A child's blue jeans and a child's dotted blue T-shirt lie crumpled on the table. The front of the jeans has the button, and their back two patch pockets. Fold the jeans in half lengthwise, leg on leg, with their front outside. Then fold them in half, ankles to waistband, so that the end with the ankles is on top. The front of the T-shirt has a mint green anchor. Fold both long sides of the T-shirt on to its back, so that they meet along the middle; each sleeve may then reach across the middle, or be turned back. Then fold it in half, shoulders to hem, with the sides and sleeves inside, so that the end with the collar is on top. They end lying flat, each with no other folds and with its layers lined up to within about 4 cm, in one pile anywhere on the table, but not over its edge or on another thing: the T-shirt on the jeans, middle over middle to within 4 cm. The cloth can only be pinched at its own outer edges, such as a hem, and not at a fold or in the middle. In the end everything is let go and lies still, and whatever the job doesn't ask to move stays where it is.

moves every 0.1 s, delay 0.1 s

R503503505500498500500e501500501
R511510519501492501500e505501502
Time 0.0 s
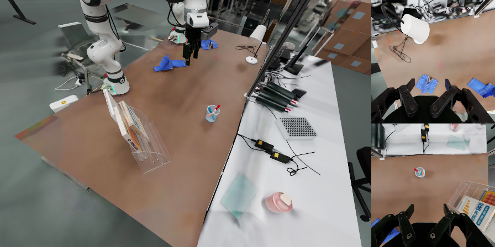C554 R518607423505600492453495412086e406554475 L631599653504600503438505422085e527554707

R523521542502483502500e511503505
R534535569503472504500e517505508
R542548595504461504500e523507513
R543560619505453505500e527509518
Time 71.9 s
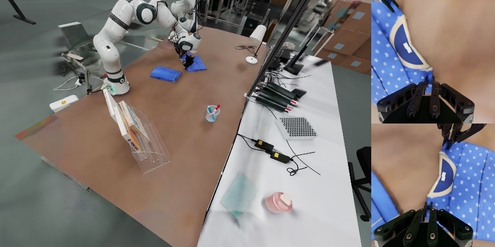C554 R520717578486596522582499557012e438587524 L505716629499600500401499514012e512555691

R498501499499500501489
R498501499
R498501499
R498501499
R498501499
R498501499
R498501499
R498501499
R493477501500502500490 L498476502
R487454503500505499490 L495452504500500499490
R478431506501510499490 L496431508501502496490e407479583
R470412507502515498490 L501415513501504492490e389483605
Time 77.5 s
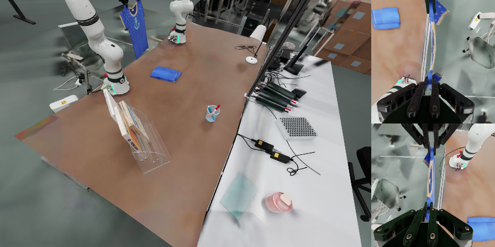C554 R380619636509592537596502471012e371550492 L396616681501600502405500532012e467573770

R506537495503503497490 L503546509497499501490
R507537495503503497490 L504546508497500501490
R507538495503503497490 L504545507497500501490
R507538496502503497490 L504545507497500501490
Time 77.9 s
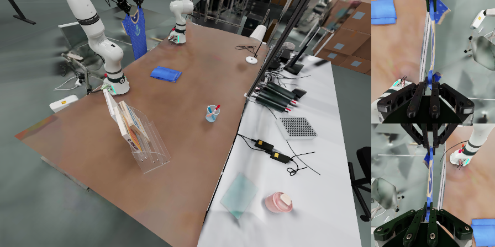C554 R380635635510592537596502471012e372550494 L397633681501600503405500531012e467576774

R507535497502503498490 L504542506497501501490
R507529498502503498490 L503536507497501501490
R508522499502503498490 L503529507497501501490
R507510500503503497490 L501517507497501502490
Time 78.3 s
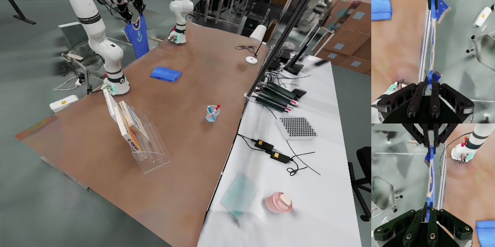C554 R381648634510593537596502471012e374550497 L399646681501600503405501531012e467579776

R507506500503503497490 L500513507497501502490
R506504500503502497490 L499511507497501502490e505513514
R506503500502502498490 L498511507497501501490e504512513
R507503500502502498490 L498510507497501501490
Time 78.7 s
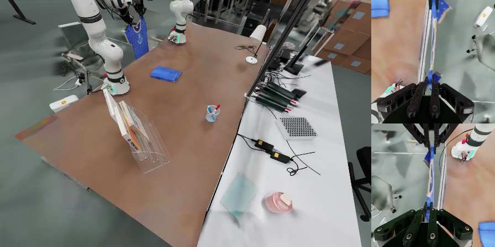C554 R381653634510592537596502471012e375551499 L399650681501600503405500531012e467580777

R507501500502503498490 L498508506497501501490
R507501501502503497490 L498507506497501501490
R506501501502503497490 L498506505497501501490
R505500501502502498490 L498507506497501501490
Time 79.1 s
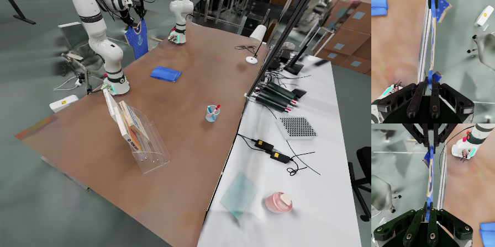C554 R382656634510592537596501470012e376551501 L400654681501600503405500531012e467581777

R505498501503502498490 L498504506497501501490
R506494501503502498490 L498501506497501501490
R506492500502502497490 L497498506497501501490
R506491500502502497490 L497497506497501501490
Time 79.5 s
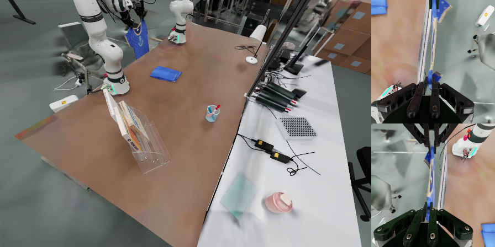C554 R381658634510592537596502471012e377551502 L400656681501600502405500531012e466581778

R506490500502502497490 L497497506
R506490500502503498490 L499498505
R505490500502502498490 L500498502
R504491499502502498490 L501498500
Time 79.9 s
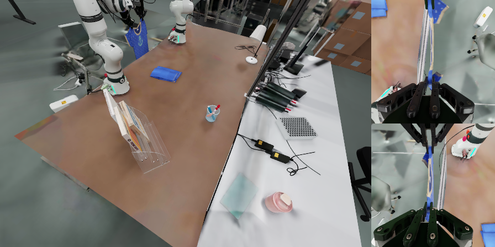C554 R382657634511592538595501469012e377551501 L399656683501600499405501532012e467583780

R503493499 L501498499
R501496498
R501499498
R501501497
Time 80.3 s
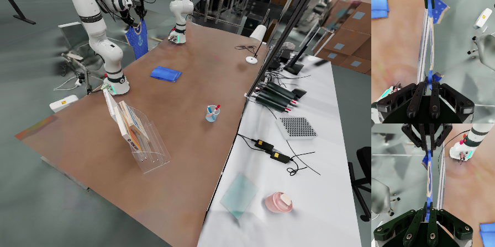C554 R383655635513591539595500468012e376551500 L399655682500600499405501532012e468584781

R501502498 L499500502
R500502499 L499500502
L499500502
L499500502
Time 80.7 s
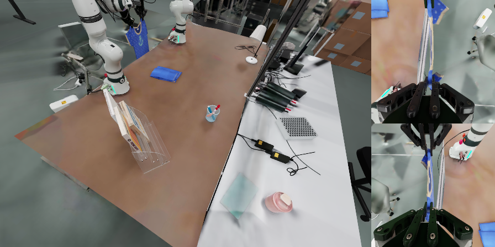C554 R383656634513591539595500468012e375551500 L399655682500600499405501532012e468584781

L499500502
L499500502
L499500502
hold
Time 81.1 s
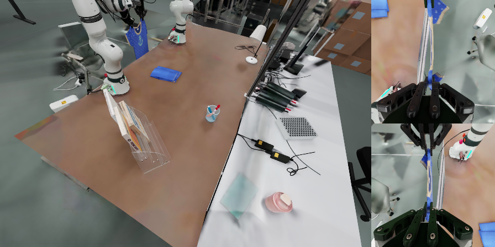C554 R383656634513591539595500468012e375551500 L399655682500600499405500531012e468584780

hold
hold
hold
hold
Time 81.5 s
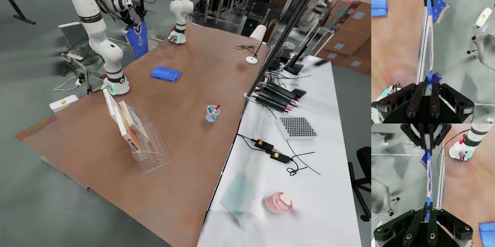C554 R383656634513591539595500468012e375551500 L399655683500600500405500531012e468583780

hold
hold
hold
hold
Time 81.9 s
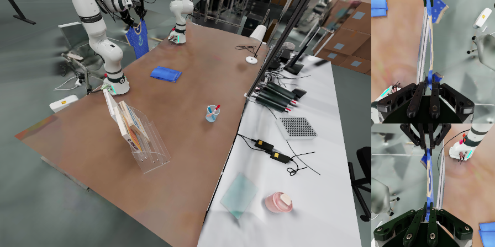C554 R383656634513591539595500468012e375551500 L399655683500600500405500531012e468583780

hold
hold
hold
hold
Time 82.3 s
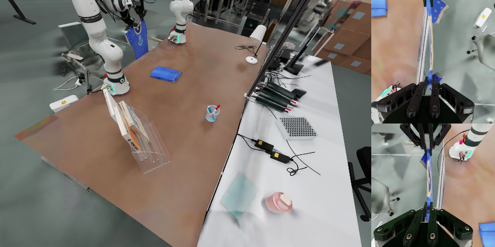C554 R383656634513591539595500468012e375551500 L399655683500600500405500531012e468583780

hold
hold
hold
hold
